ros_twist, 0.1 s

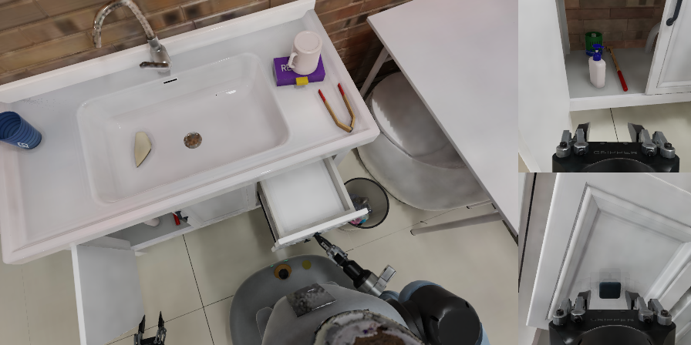R 214 -141 348, 91 40 -15, 0 -36 -93, 50. L 166 483 218, 82 -11 -56, -14 -99 -1, 55. Camera 201 73 1339, 28 -10 -95, -34 -94 0

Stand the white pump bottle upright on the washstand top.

right_twist: {linear: {x: 0.000, y: 0.000, z: 0.000}, angular: {x: 0.00, y: 0.00, z: 0.00}}
right_gripper: {position: 0.050}
left_twist: {linear: {x: 0.044, y: -0.039, z: -0.018}, angular: {x: -0.03, y: -0.05, z: 0.06}}
left_gripper: {position: 0.060}
